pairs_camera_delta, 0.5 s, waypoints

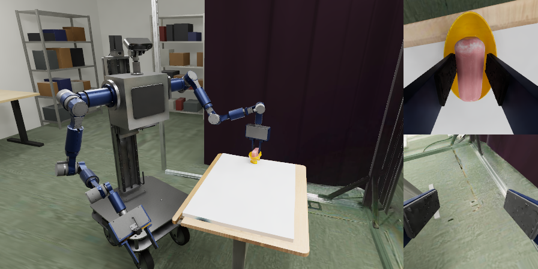R -221 466 1004, 56 80 -21, -66 28 -69, 86. L 363 107 1697, 0 94 35, 86 17 -47, 36. Base. Camera 756, 0 -94 -34

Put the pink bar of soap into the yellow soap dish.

R: position x=+0 y=+0 z=+0 | L: position x=-1 y=-2 z=+1 rotation rx=-0.1 ry=-0.3 rz=+0.1 grip=+10 | base forward=+0 left=+0 turn_left=+0.0
